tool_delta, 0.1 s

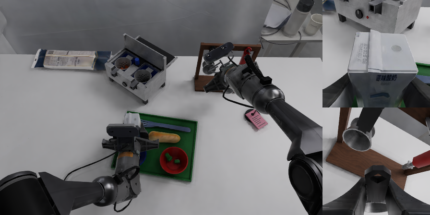R 202 588 492, 7 75 66, 90 -34 29, 20. L -86 660 348, 0 39 92, 100 1 -1, 46. Camera 722, 0 84 54, 100 0 0

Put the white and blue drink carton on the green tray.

R517522485503512541480 L498500501499501502490
